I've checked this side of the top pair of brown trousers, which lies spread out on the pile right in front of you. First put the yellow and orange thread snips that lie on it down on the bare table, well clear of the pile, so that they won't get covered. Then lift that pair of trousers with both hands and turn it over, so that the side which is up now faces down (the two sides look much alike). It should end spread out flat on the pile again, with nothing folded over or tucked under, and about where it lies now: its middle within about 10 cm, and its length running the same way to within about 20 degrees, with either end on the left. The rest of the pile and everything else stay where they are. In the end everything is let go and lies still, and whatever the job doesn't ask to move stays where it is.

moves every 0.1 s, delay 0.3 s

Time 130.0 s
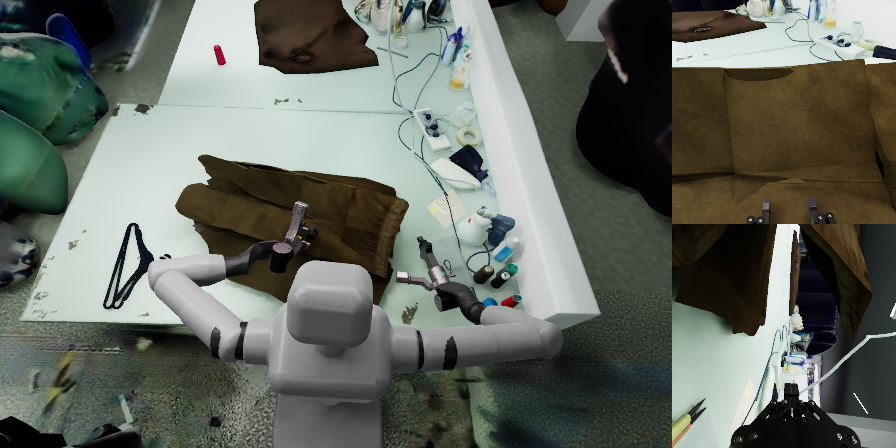C561 R584794405476514596496401514000e628723300 L481792415530557576593499464044e390728339

L492516495497499502500
L492515495497499502500
L492515495497499503500
L492515495497499503500
L492515494496499503500
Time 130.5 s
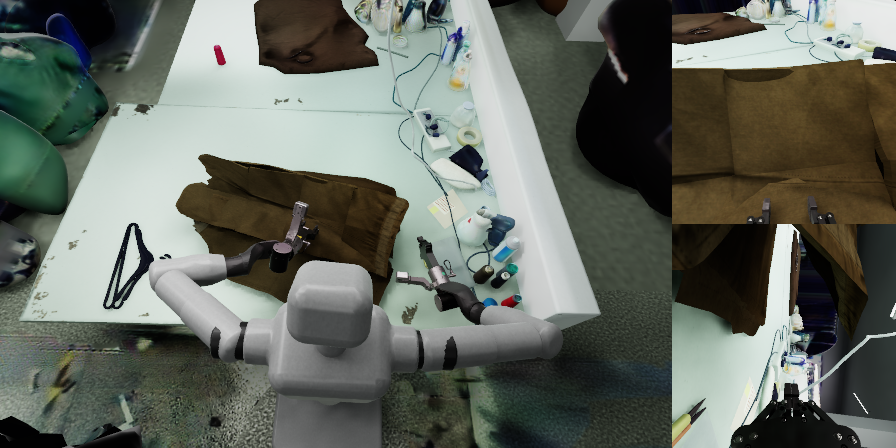C561 R584794405476514596496401514000e628723300 L482792416530557577593499464044e391728339

L492515494496499503500
L492515495497499503500
L492515495497500503500
L492515494497500503500
L492515494497499503500
L492515494496499503500
L493515494496499503500
L493515494496500503500
L493515494497500503500
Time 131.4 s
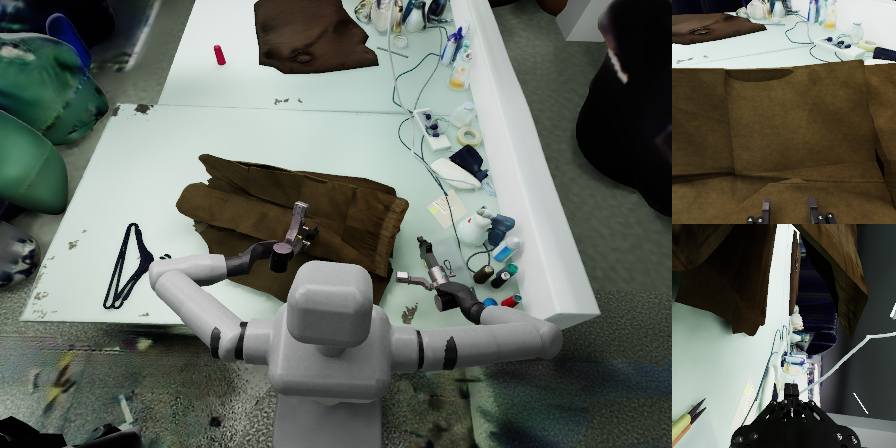C561 R584794405476514596496401514000e628723300 L481792416530557577593499464044e391728339

L492515494497500503500
L495510498498500502500
L498505502
L497506502498500502460
L496507500499500502460
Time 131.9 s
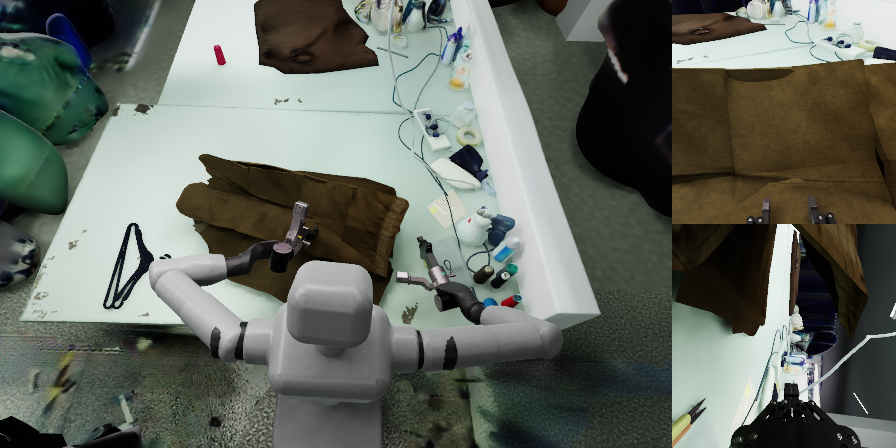C561 R584794405476514596496401514000e628723300 L481792416530557577593500464044e391728339

L494508499499499502467
L494509498498499502487
L497505498
L498503499
L498502500
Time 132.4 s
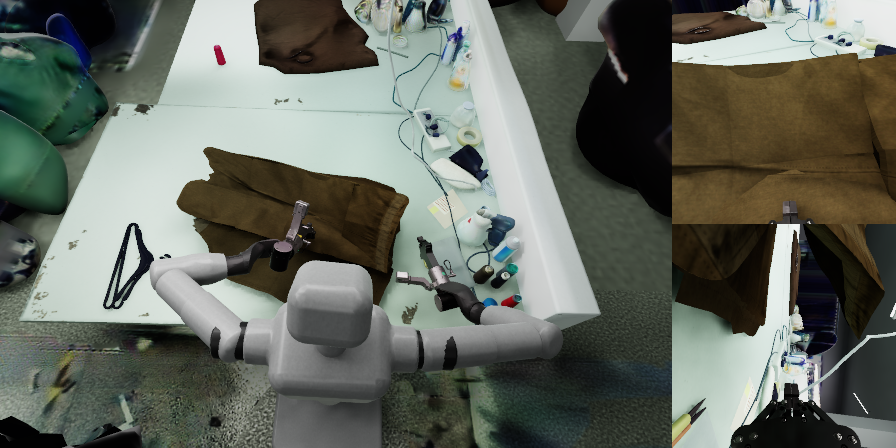C561 R584794405476514596496401514000e628723300 L481793417529558576593500464000e391728340

L499502500
hold
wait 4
L503492501494502502540
L506484502488503505540
L512483506484502507535
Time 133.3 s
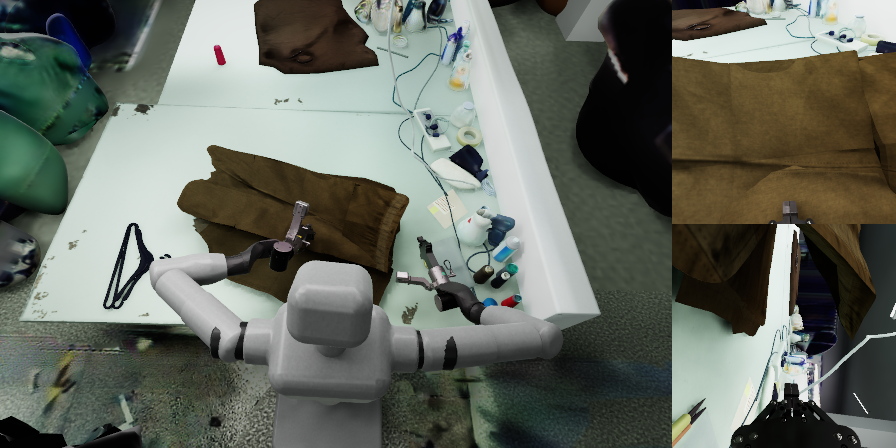C561 R584794405476514596496401514000e628723300 L481794417529559576593501464000e392727341

L515485511483501507516
L514489513489501505500
L509493513495500502500
L506502506
L504504505
